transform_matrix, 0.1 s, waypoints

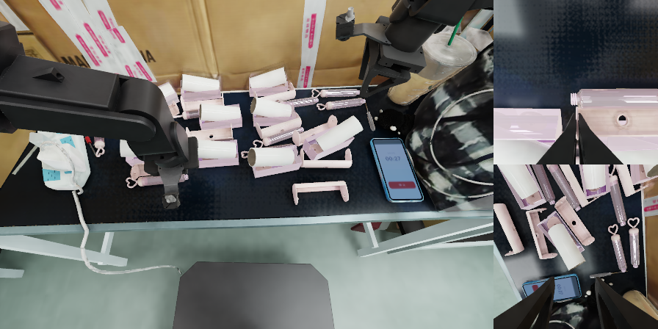R 558 -195 193, 7 13 -99, 98 -17 5, 42. L 455 179 34, 19 3 -98, -13 99 0, 1. Base. Camera 217 24 484, 48 1 -88, 2 -100 0
right matrix: 0.163 0.984 0.072 0.558 0.977 -0.171 0.125 -0.195 0.135 0.050 -0.990 0.193; gripper: 0.042
left matrix: -0.973 -0.134 0.187 0.455 -0.132 0.991 0.027 0.179 -0.189 0.002 -0.982 0.034; gripper: 0.001
base: 0.000 0.000 0.000

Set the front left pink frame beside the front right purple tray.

right matrix: 0.164 0.984 0.072 0.558 0.977 -0.172 0.124 -0.196 0.135 0.050 -0.990 0.193; gripper: 0.043
left matrix: -0.976 -0.124 0.179 0.438 -0.123 0.992 0.016 0.176 -0.179 -0.006 -0.984 0.050; gripper: 0.000
